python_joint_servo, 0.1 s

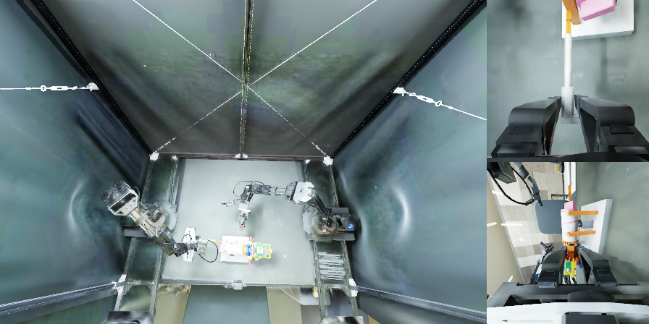R joints -21 34 6 74 83 -43, -42 -6 118, -93 23 -28, 28 -4 -96, 19. L joints -42 -11 45 33 53 -58, -109 214 105, 24 -38 -90, -96 3 -27, 14. Camera -196 16 1252, 43 -2 -90, 1 -100 3
right.servo_j([-0.365, 0.599, 0.107, 1.291, 1.454, -0.749])
right.gripper.move(0.019)
left.servo_j([-0.742, -0.195, 0.792, 0.572, 0.922, -1.015])
left.gripper.move(0.014)

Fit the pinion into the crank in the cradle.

right.servo_j([-0.334, 0.588, 0.135, 1.329, 1.430, -0.763])
right.gripper.move(0.000)
left.servo_j([-0.757, -0.172, 0.778, 0.603, 0.948, -1.040])
left.gripper.move(0.000)
